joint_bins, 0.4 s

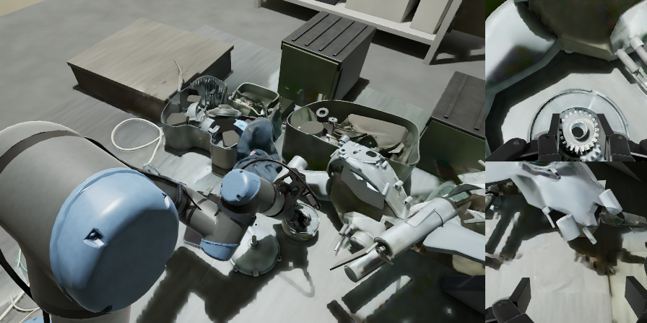R joints -71 -55 -112 -76 83 14, 379 -386 412, 47 2 -88, 4 -100 0, 88. L joints -88 -114 -126 5 71 24, 601 136 70, 56 -32 -77, -50 -87 0, 36. Camera 136 0 822, 52 39 -76, 60 -80 1

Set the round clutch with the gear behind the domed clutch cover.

128 128 128 128 128 128 255 127 125 130 130 129 127 159
